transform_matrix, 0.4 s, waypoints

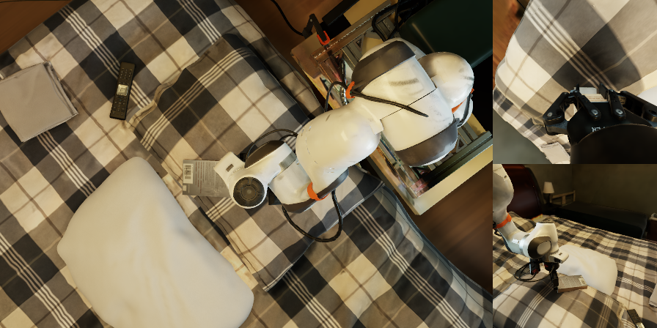R 434 -77 138, -9 -14 -99, 57 81 -17, 52. Camera 484 -16 1593, -5 -6 -100, -82 58 1
matrix: -0.819 0.567 -0.087 0.434 0.574 0.807 -0.141 -0.077 -0.009 -0.165 -0.986 0.138; gripper: 0.052

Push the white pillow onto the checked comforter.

matrix: -0.968 0.250 -0.025 0.454 0.252 0.964 -0.082 -0.119 0.004 -0.086 -0.996 0.133
